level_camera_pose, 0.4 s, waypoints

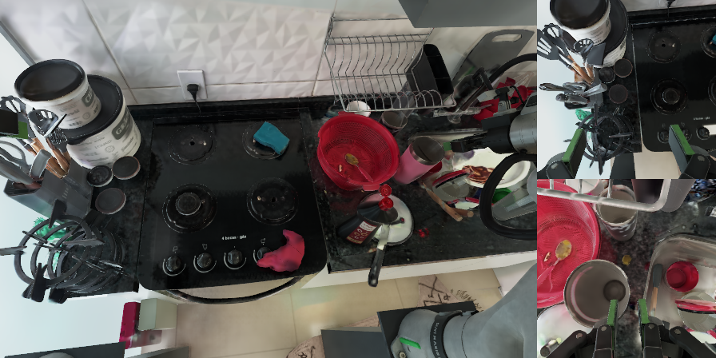R 530 588 438, -21 87 45, 93 4 36, 26. L -375 322 239, -5 87 48, 100 1 7, 91. Camera 790, 4 88 48, 100 -5 0
R632647359479587545593504536026 L406580310495587548600501507091

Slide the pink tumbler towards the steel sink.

R630657365479587546593503536026
